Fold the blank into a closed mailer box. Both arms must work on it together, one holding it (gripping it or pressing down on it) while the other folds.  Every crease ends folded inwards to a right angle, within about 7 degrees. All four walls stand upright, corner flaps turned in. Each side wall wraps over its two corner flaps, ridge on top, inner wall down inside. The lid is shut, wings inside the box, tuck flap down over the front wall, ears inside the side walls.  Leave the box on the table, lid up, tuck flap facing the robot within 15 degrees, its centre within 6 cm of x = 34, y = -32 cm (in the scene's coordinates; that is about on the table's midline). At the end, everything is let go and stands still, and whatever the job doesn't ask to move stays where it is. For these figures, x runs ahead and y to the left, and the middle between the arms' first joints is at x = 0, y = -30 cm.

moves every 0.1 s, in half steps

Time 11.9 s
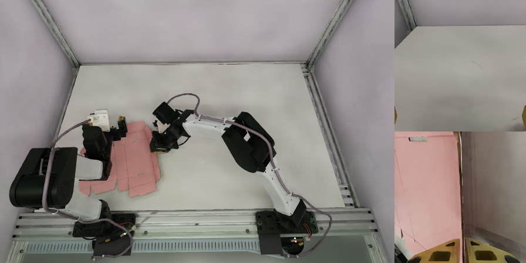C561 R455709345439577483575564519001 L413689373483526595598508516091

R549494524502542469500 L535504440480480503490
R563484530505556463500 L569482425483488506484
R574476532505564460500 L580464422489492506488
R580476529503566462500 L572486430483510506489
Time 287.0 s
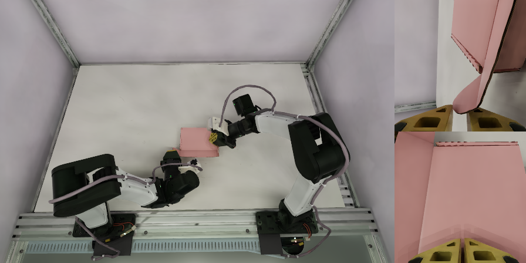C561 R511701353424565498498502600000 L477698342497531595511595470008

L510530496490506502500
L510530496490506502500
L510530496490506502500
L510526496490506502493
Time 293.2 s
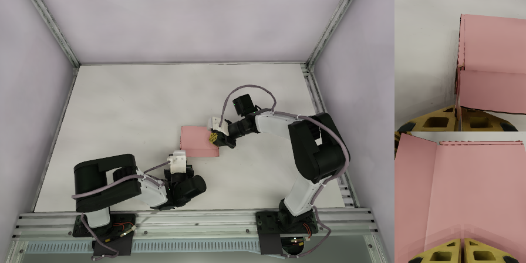C561 R511700353424565498498501600000 L484706340501536593600495501000

hold
L500500500500500500514
L500500500500500500509
L499502499499498501514
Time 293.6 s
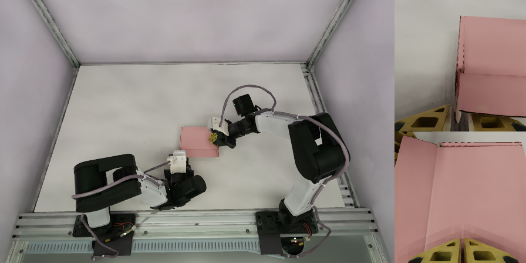C561 R511700353424565498498501600000 L484706340501536593600495501011

L496502499499498501507
L491502489497496503510
L484500479497496506505
L488496472499496504500
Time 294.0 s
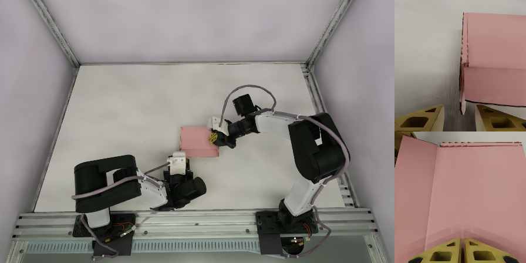C561 R511700353424565498498501600000 L483707338499536593600498502022

L492488473
L497480477
L500474483500496494500
L504470484501496493500
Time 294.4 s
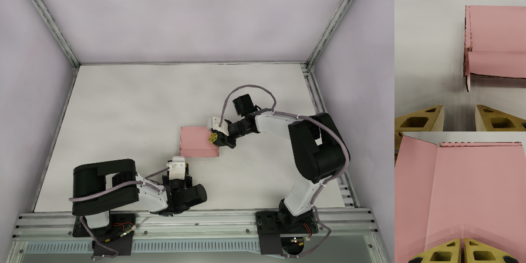C561 R511700353424565498498501600000 L482707334499536593600499502022

L510472490501498490500
L515474493501500490500
L514476497500500492500
L513476498500498492500
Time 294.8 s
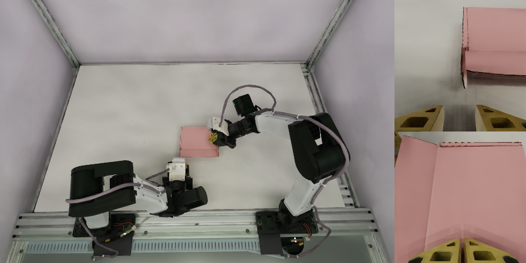C561 R511700353424565498498501600000 L483706333500536593600498501022

L511478500501498493500
L511480500501498493500
L508480500501498493500
L508480500501498493500
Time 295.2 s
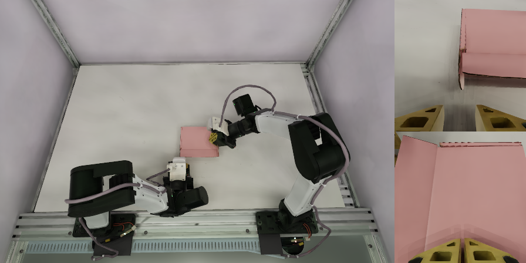C561 R511700353424565498498501600000 L483705333500536593600497501022

L506482500
L503488500
hold
hold
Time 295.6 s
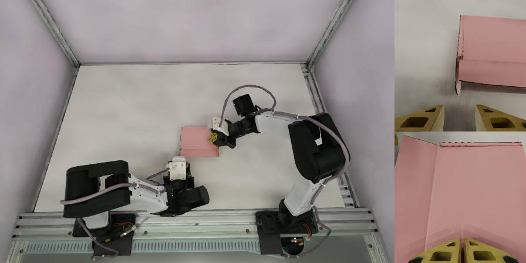C561 R511700353424565498498501600000 L484703333500536593600494502022

hold
hold
hold
L506502514500504503500
L509504525500506506500
